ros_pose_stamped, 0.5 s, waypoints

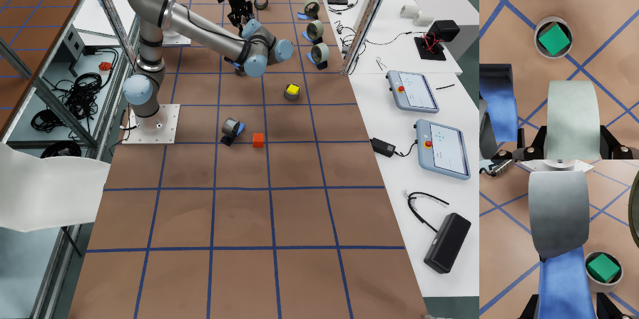R 451 -145 174, -47 58 -67, 73 68 9, 54. L 459 -10 275, 33 -19 -92, 71 69 11, 49. Camera 430 -1154 989, -1 50 -86, 100 0 -1
right_pose: {position: {x: 0.4506, y: -0.1453, z: 0.1742}, orientation: {x: -0.347, y: -0.844, z: -0.198, w: 0.358}}
right_gripper: {position: 0.0540}
left_pose: {position: {x: 0.4592, y: -0.0104, z: 0.2746}, orientation: {x: 0.390, y: 0.900, z: -0.024, w: 0.192}}
left_gripper: {position: 0.0488}

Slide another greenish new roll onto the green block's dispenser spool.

right_pose: {position: {x: 0.4507, y: -0.1454, z: 0.1741}, orientation: {x: -0.346, y: -0.845, z: -0.196, w: 0.357}}
right_gripper: {position: 0.0143}
left_pose: {position: {x: 0.4371, y: -0.0470, z: 0.2820}, orientation: {x: 0.401, y: 0.894, z: -0.032, w: 0.198}}
left_gripper: {position: 0.0085}
